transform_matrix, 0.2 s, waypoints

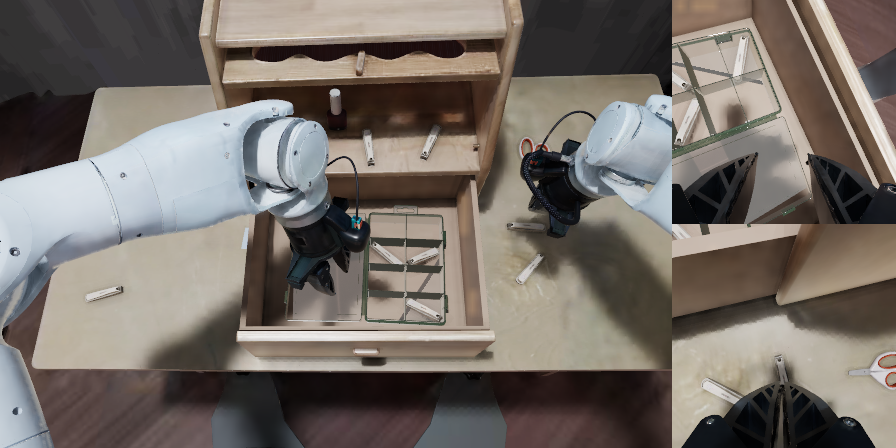R 504 -293 123, 14 17 -98, 96 -25 9, 0. L 368 31 154, -31 -23 -92, -89 40 20, 39. Camera 150 -9 867, 39 5 -92, 2 -100 -5
right matrix: 0.232 0.963 0.138 0.504 0.953 -0.253 0.166 -0.293 0.195 0.093 -0.976 0.123; gripper: 0.000
left matrix: -0.323 -0.893 -0.314 0.368 -0.887 0.401 -0.228 0.031 0.329 0.205 -0.922 0.154; gripper: 0.039

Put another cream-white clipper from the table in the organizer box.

right matrix: 0.233 0.962 0.140 0.505 0.952 -0.255 0.167 -0.295 0.196 0.094 -0.976 0.118; gripper: 0.030
left matrix: -0.234 -0.938 -0.254 0.370 -0.926 0.295 -0.236 0.093 0.296 0.180 -0.938 0.175; gripper: 0.040
